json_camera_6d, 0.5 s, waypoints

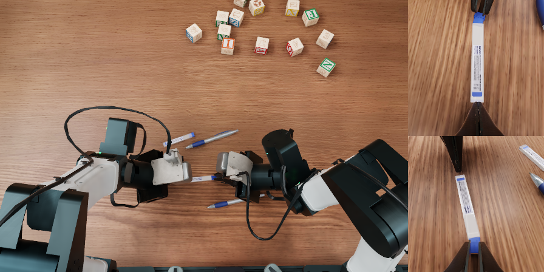R 36 94 902, -82 7 56, 14 -94 32, 9. L -65 100 898, 63 19 75, 12 93 -34, 0. Camera 898, 0 -32 -95
{"right": {"position": [0.036, 0.094, 0.902], "rotation": [-0.548, -0.342, -0.763, 0.138, -0.937, 0.320], "gripper": 0.009}, "left": {"position": [-0.065, 0.100, 0.898], "rotation": [0.766, -0.305, -0.566, 0.124, 0.934, -0.336], "gripper": 0.000}}

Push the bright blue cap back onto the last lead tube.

{"right": {"position": [0.031, 0.096, 0.902], "rotation": [-0.548, -0.349, -0.760, 0.143, -0.935, 0.326], "gripper": 0.004}, "left": {"position": [-0.065, 0.100, 0.898], "rotation": [0.766, -0.294, -0.571, 0.113, 0.937, -0.331], "gripper": 0.000}}
